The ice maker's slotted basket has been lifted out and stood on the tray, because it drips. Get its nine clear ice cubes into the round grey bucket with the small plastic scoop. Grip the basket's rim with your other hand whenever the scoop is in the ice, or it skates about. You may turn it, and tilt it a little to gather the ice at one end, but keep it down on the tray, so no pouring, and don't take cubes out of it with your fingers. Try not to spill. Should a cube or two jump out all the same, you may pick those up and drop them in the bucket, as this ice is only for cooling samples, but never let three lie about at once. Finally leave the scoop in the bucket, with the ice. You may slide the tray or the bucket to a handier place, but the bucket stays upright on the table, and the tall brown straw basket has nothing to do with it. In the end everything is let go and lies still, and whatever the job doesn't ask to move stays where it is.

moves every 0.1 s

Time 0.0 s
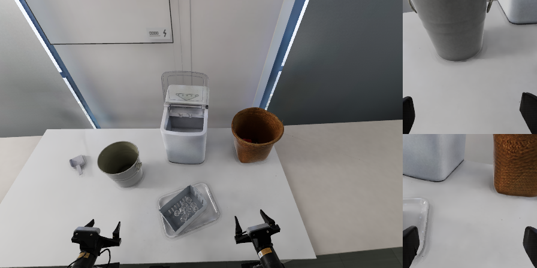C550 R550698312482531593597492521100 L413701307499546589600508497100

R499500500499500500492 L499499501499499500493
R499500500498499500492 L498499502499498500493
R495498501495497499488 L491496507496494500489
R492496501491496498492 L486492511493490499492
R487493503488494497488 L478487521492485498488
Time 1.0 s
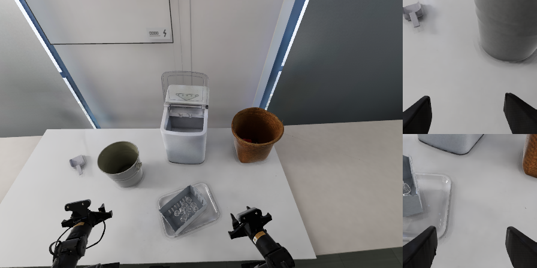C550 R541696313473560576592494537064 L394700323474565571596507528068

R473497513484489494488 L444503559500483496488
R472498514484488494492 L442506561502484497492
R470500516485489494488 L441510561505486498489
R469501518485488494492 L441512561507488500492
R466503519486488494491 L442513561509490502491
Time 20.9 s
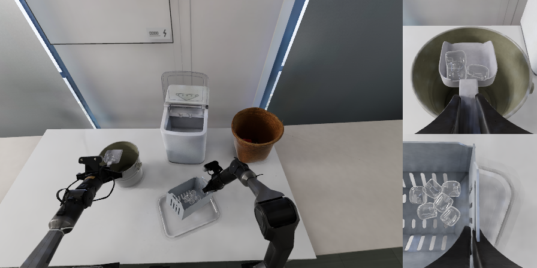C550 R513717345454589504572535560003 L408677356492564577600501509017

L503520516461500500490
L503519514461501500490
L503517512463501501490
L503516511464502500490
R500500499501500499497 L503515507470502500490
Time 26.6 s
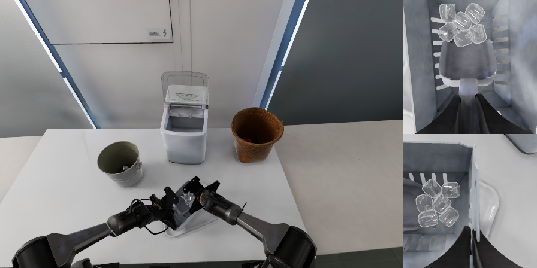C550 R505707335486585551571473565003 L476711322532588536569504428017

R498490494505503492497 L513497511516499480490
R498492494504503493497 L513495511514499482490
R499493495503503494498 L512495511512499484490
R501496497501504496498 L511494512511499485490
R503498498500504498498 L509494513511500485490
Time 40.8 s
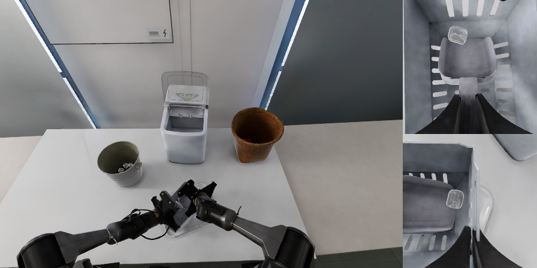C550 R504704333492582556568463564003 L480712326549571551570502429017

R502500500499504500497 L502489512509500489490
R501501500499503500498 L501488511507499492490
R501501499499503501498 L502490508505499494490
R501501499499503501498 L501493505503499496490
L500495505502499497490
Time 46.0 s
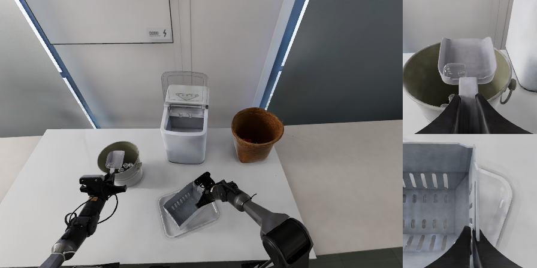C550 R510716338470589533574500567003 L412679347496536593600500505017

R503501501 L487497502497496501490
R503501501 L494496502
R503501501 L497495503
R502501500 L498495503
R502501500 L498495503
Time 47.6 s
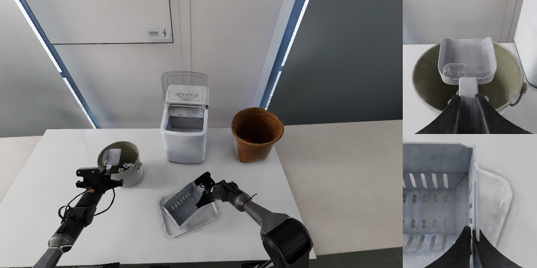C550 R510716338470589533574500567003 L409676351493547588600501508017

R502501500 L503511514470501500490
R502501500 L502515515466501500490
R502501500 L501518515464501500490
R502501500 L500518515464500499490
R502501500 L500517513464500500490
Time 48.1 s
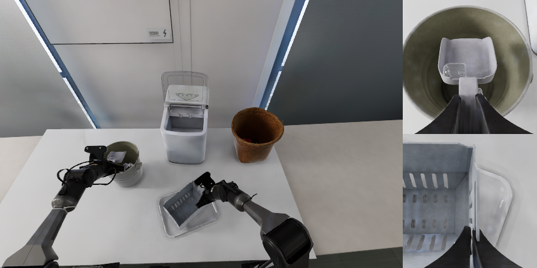C550 R510716338470589533574500567003 L409678359495580559600502506017

R502501500 L500516511464500500490
R502501500 L499516508464500500490
R502501500 L499524510468501500490
R502501500 L499533514472501501490
R502501500 L499542517480501500490
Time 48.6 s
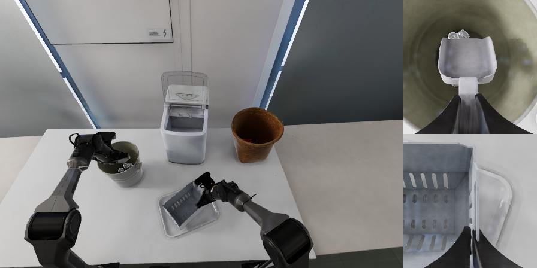C550 R510716338470589533574500567003 L409685366497597523600502505017

R502501500 L500547519486501500490
R502501500 L501543516491501500490
R502501500 L501537513494501499490
R502501500 L502527510497501499490
R502501500 L502520508
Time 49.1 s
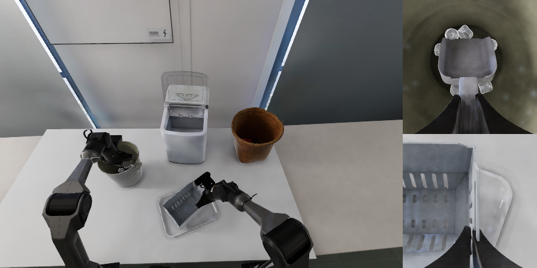C550 R510716338470589533574500567003 L408700372497599512600502505017

R502501500 L503513506
R502501500 L503509503
R502501500 L503507501
R502501500 L504506501
R502501500 L503506500
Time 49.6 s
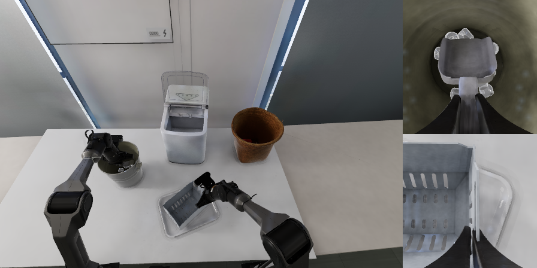C550 R510716338470589533574500567003 L408701373497599513600502505017

R502501500 L503506500
R502501500 L503505500
R502501500 L502503500
R502501500 L502502499
R502501500
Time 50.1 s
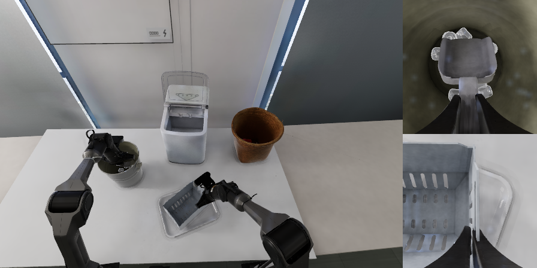C550 R510716338470589533574500567003 L409702373498599512600501504017

R502501500
R502501501
R502501500500500499532 L500500500499500500524
R502501500500500499533 L500500499499500500524
R502500501501500500523 L500500499499500500519
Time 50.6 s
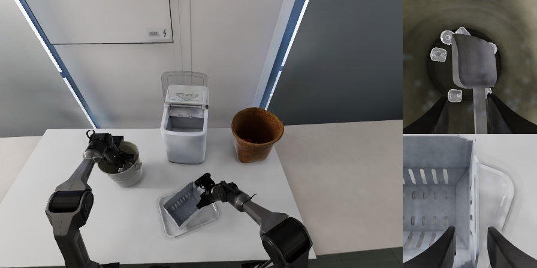C550 R510717337471590532575500567032 L409702373498599512600501504039

R500496503
R500496503
R500496502
R499496502
R500495501 L500498499
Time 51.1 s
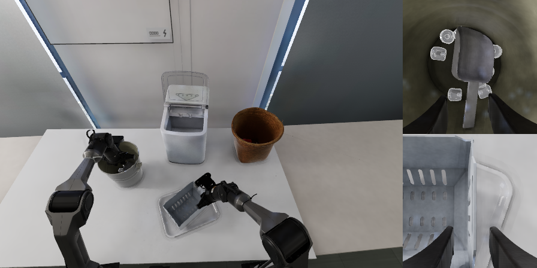C550 R511717338471590533575500567034 L409702373498599511600501504040

R500495500 L500495499
R501490497500500500500 L500483497502500500500
R503487494498500499500 L500471496503500500500
R506483490 L499455494507500501500
R508479488497500499500 L499442492511500501500
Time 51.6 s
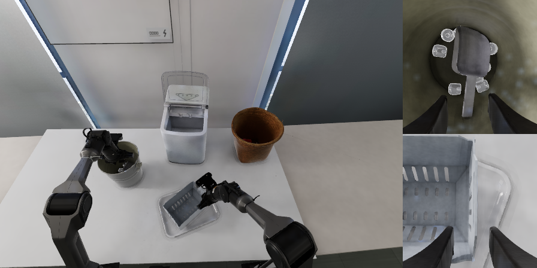C550 R512714336471590532574500567034 L409694372498599514600501504040

R508474491500500500500 L499436489514499500500
R507472494501501501500 L498435487516499500500
R506471497504501503500 L497438481519499500500
R505470499506502504500 L496442475520499500500
R506472496507501505500 L496464474522499500500
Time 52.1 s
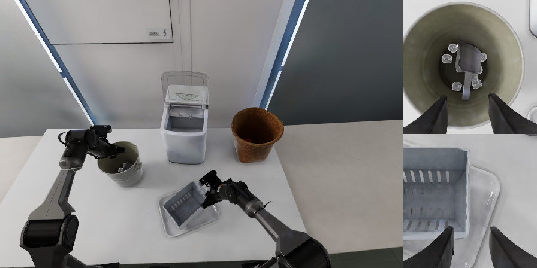C550 R515703334469588537575499566034 L410670365498593536600501504040

R506475492506500505500 L497483476523499500500
R506483489505500505500 L497501485520499500500
R504488488503499505500 L496508492516499500500
R502493491502499504500 L496506498511499500500
R500495495501500503500 L496502500508499500500
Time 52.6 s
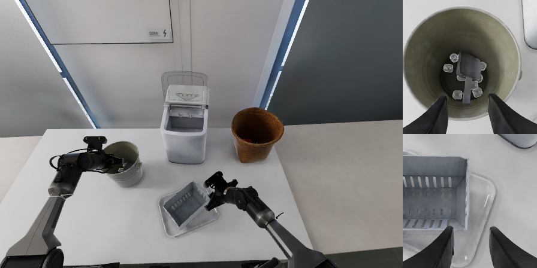C550 R517697332464583542574499567034 L410671359497585553600501504040

R499497497 L497498500505499500500
R499498499 L497497500504499500500
R499498499 L497496500503499500500
R499498500 L497496500503499500500
L497496500503499500500
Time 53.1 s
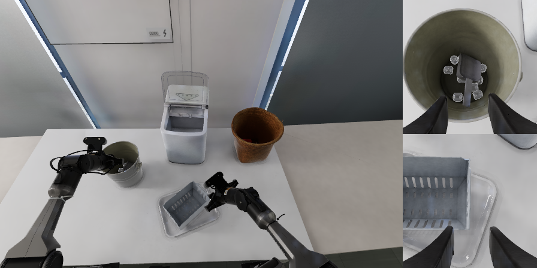C550 R517697331463583542575499567034 L410671359497584555600501504040

L497496500503499500500
L498497500
L498498500
hold
hold
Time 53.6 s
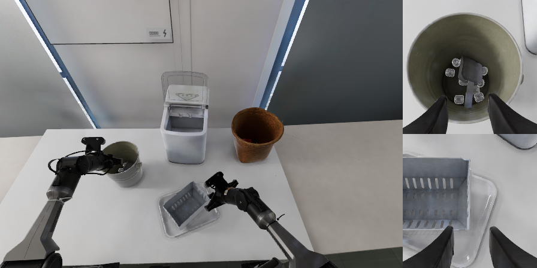C550 R517697331463583542575500566034 L409670359496582557600501505040

hold
hold
hold
hold
hold
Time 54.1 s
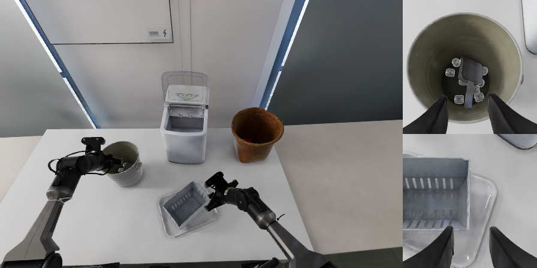C550 R517697331463583542575500566034 L409670359496582557600501505040

hold
hold
hold
hold
hold
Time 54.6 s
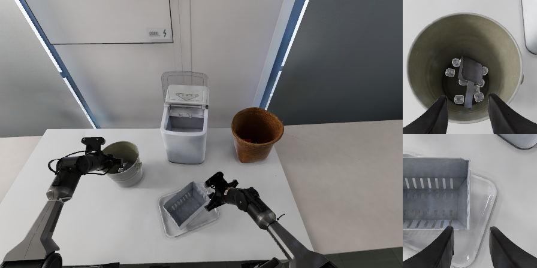C550 R517697331463583542575500566034 L409670359496582557600501505040

hold
hold
hold
hold
hold
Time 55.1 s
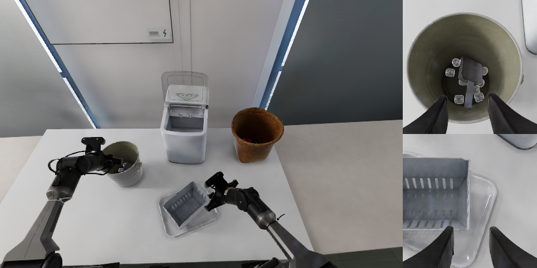C550 R517697331463583542575500566034 L409670359496582557600501505040

done
